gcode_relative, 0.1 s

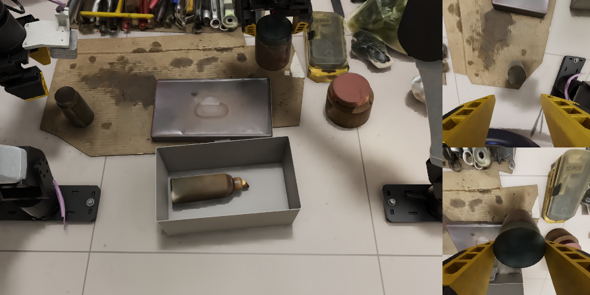R 292 -69 146, 5 0 -100, 3 -100 1, 68. L 186 344 154, 0 -15 -99, -98 -18 2, 69. Camera -258 -6 707, 47 5 -88, 2 -100 -5

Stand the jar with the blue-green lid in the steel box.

T1 G91 G1 X-12.7 Y1.0 Z4.5 A0.6 B-0.2 C-0.1 S26.2
T2 G91 G1 X-0.3 Y-0.3 Z0.4 A0.0 B0.0 C0.0 S70.2
